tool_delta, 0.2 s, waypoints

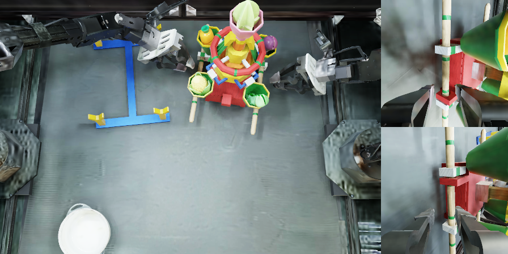R 229 854 350, -80 59 12, -57 -81 15, 27. L -6 842 391, 75 64 -14, 64 -77 -10, 27. Camera 908, 0 97 26, 100 0 0

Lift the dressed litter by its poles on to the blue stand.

R498503503499499499501 L502502505500500501499
